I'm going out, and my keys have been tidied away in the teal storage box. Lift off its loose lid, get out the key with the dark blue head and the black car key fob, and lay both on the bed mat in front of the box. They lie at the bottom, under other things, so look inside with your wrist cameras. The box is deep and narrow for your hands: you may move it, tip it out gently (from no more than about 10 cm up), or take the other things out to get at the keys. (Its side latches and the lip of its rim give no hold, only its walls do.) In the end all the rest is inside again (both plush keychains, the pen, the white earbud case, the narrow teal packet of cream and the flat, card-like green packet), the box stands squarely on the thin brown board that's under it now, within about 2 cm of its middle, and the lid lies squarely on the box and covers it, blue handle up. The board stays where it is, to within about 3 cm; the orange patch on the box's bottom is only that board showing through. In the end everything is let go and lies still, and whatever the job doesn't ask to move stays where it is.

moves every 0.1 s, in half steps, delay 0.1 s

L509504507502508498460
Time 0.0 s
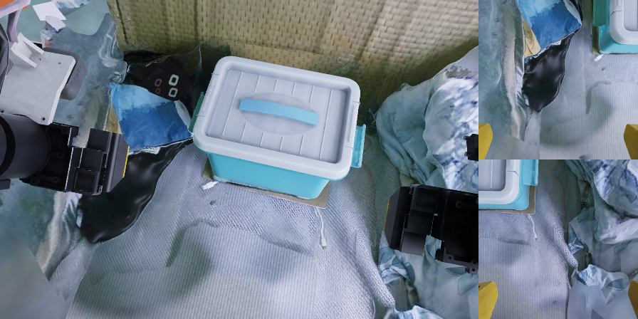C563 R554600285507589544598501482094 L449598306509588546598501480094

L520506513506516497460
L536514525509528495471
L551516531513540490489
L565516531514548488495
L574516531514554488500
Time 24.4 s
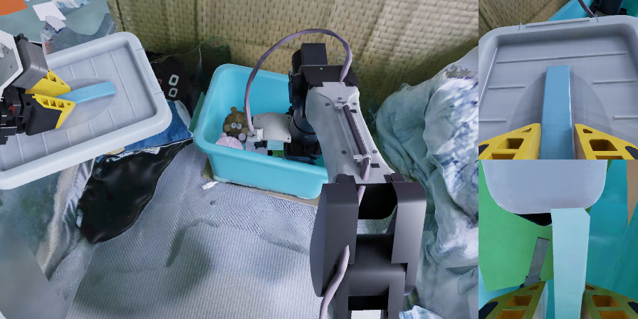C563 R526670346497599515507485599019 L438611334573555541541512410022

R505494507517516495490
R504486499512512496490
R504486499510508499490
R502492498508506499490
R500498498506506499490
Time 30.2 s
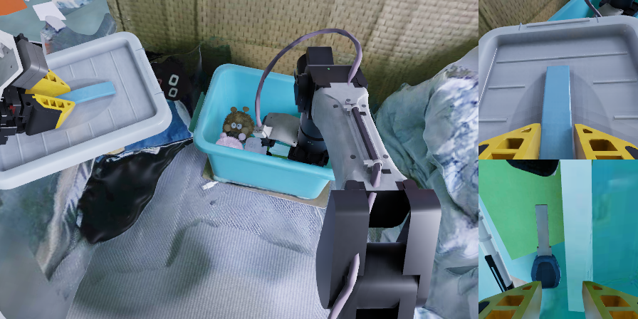C563 R531666337504600506534493594028 L438611334573555541541512410022

R479502495496492511479
R469502493492488515491
R460502490491486522500
R456506492493484523500
R454510493493484523500
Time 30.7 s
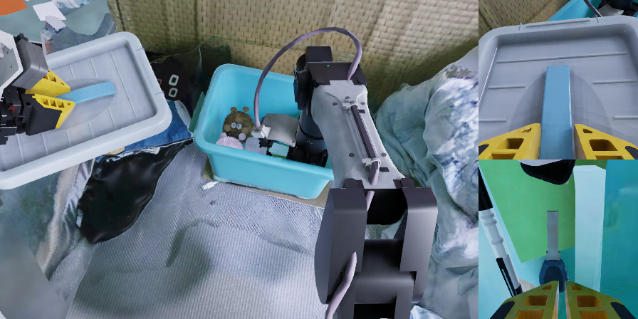C563 R529667336500600502533498595003 L438611334573555541541512410022

R461520498496486517500
R468528501498488512500
R478522513501490504500
R484514525504490499500
R489506536507492495500
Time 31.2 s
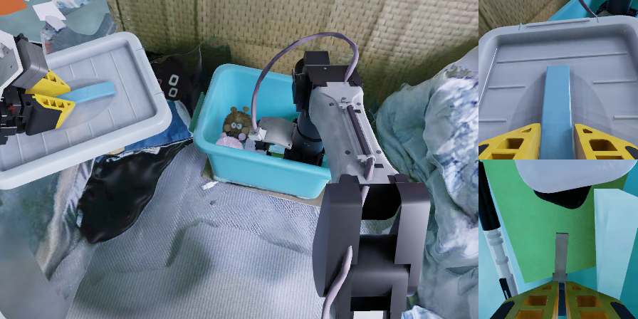C563 R526671337494600499530502595003 L438611334573555541541512410022

R495500537507492491500
R497498537506492489500
R499502535506492487500
R501498506502490490500
R505494477499490494500
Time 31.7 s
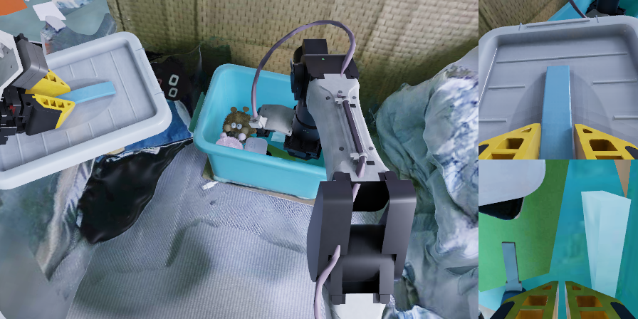C563 R528671345499600505529496595003 L438611334573555541541512410022

R506492461495492495500
R503478467499492496500
R500466472502492498500
R500464476504492499500
R503462477504492499500
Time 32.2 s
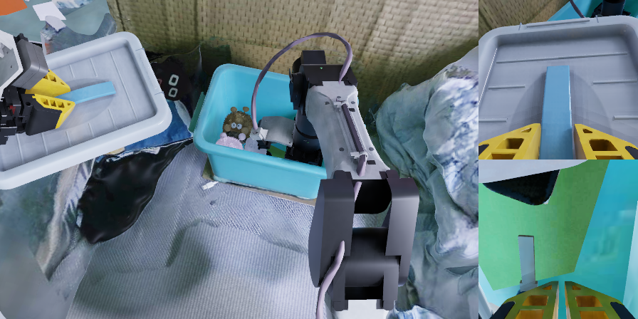C563 R529673339502600500528500596003 L438611334573555541541512410022

R505462481506494499500
R506462483506494499500
R507462481506494499500
R507462483506494499500
R506464487506494499500
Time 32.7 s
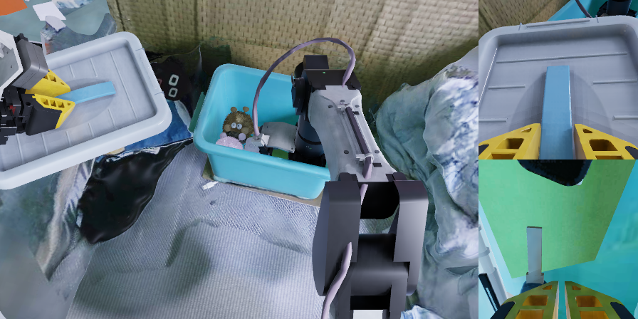C563 R530672336502600499527500596003 L438611334573555541541512410022

R503466491506496501500
R501468496506496501500
R499468496506496501500
R499468496506496501500
R499468496506494501500
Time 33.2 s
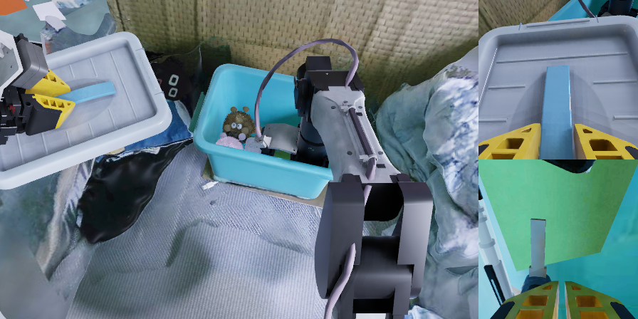C563 R531672335502600499527500596003 L438611334573555541541512410022

R498470498506496501500
R500480500
R500494498
R500504498
R500506498
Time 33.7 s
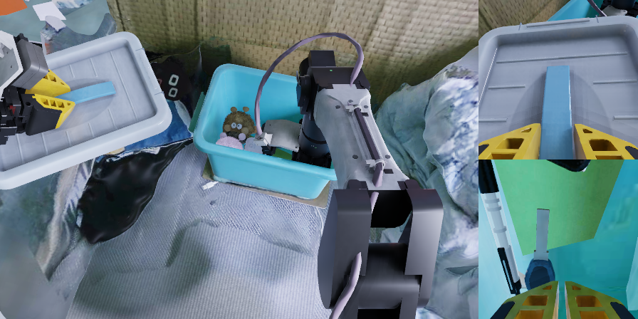C563 R531667335502600502525497597003 L438611334573555541541512410022

hold
hold
R486508502501500504535
R476512502503500506535
R468514501501500508518
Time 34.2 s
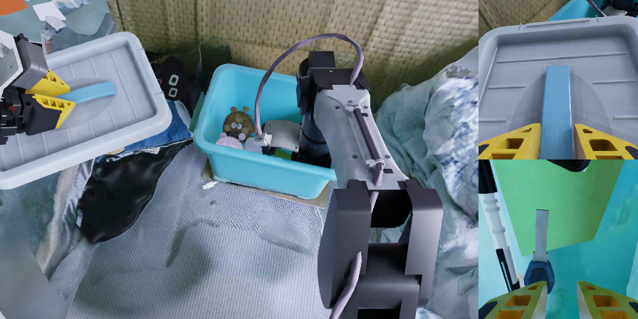C563 R531668335502600503525497597028 L438611334573555541541512410022

R463512497501500510500
R466510503501502510500
R464510499501502510500
R464508501501502510500
R467512497499500508500
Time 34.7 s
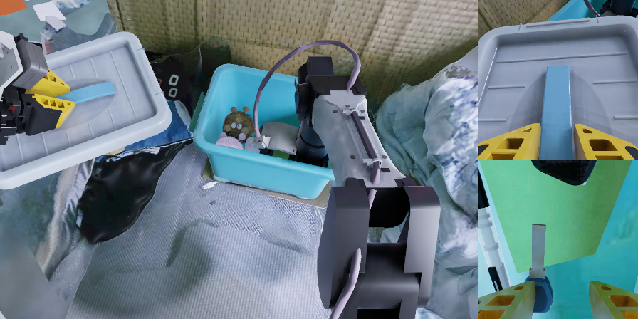C563 R529671336499600505525496597038 L438611334573555541541512410022

R471514496499500506500
R471516496499500506500
R471516496499500506500
R471516496497500507500
R471516496497500507500
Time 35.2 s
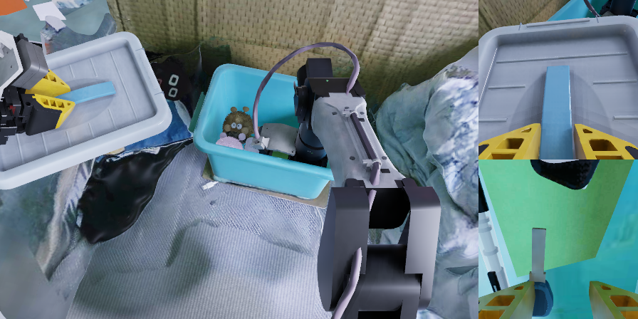C563 R529671336499600506525495597038 L438611335573555541541512410022

R471516496497500507500
R471516496497500507500
R471516496497500507500
R475516494495500507500
R481516493495500507500
R483516493495500507500
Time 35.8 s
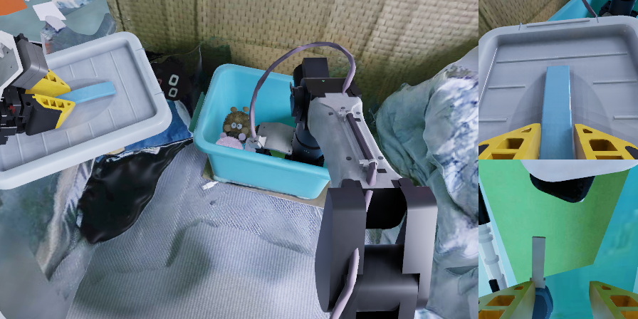C563 R527671336498600507526494596038 L438611335573555541541512410022

R489514494
R506510497
R514510498
R514506498
R514502500
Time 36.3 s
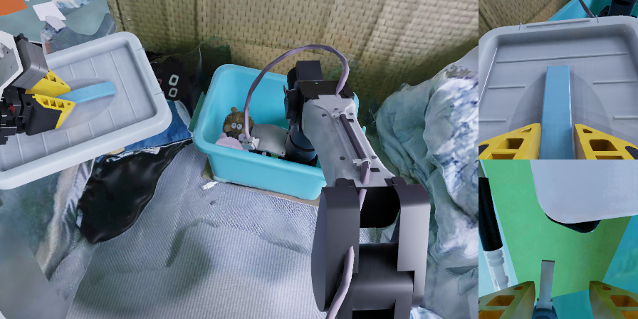C563 R524673335494600506525496597038 L438611335573555541541512410022

R510502500
R508502501
R508502501
R508502501
R506502501
R506502501
R506502501
R504502501
R504502501
R504502501
R504502501
R504502501
R504502501
R504502499
R504504499500500498469
R504506499500500498469
R502506500500500498486
R498504500
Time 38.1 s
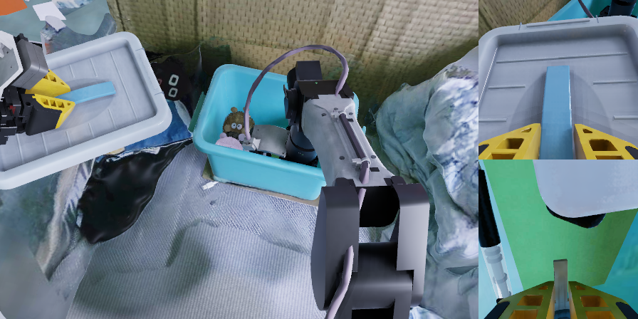C563 R524673335496600505525496597008 L438611335573555541541512410022

R495498507
R492492513
R491494518
R487496522
R483498521505502503500
